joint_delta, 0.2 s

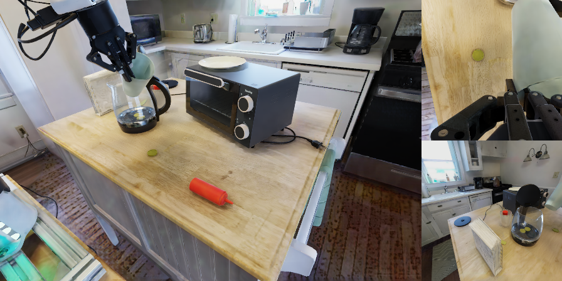R joints -48 -47 33 -160 37 129 54, 370 -90 253, 28 0 -96, 95 -11 28, 9. Camera 33 -565 399, 69 47 -55, 54 -84 -4

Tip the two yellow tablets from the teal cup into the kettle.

R420571614514420620508491
